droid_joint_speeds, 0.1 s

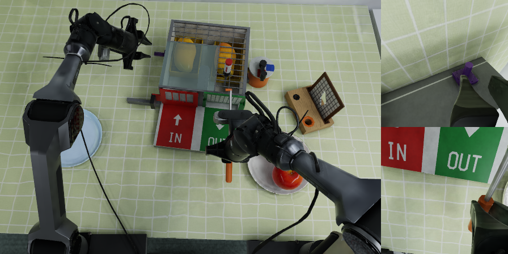R joints 40 90 -56 2 49 36, 233 -92 86, 9 10 -99, 8 -99 -9, 16. L joints -6 136 -121 -35 58 -69, 561 157 79, 33 -49 -80, 90 -9 43, 31. Camera -6 0 850, 38 2 -92, 4 -100 0

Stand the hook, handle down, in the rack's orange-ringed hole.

[-0.31, -0.08, 0.07, -0.14, -0.38, 0.20, 1.00, 0.00, 0.00, 0.00, 0.00, 0.00, 0.00, 0.68]
